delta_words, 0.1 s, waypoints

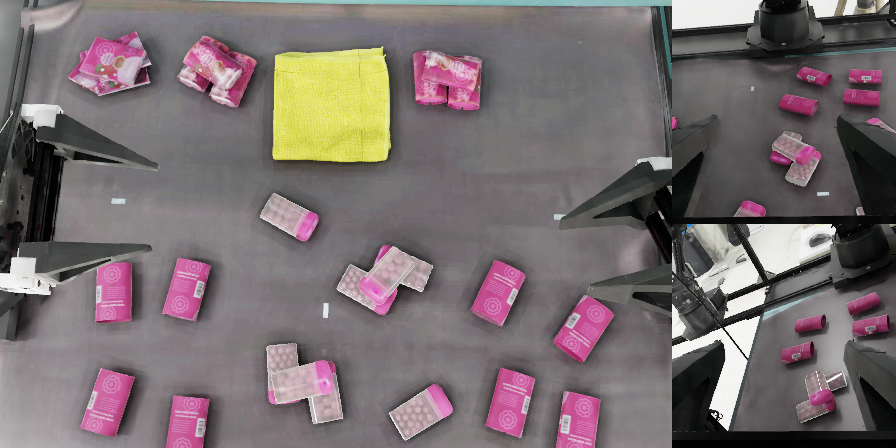R 202 519 125, -99 7 -11, -7 44 89, 63. L -163 535 171, 99 11 -3, -4 6 -100, 63. Camera 806, 0 96 28, 100 0 0

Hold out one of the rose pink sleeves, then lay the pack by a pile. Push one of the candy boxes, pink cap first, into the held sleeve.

R down 70 near 10 tipnear 20 cw 3 tipright 23 L right 40 down 20 near 40 tipaway 34 cw 16 tipleft 17
